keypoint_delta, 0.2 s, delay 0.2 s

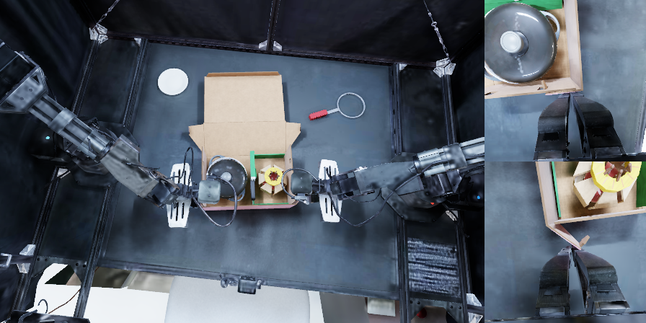R 188 817 147, -33 94 4, 6 -2 100, 0. L -111 805 131, 34 94 -1, -1 0 -100, 0. Camera 897, 1 96 29, 100 -1 0

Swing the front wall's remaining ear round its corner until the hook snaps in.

R477496520498499491494499491 L497502496501500500501500500
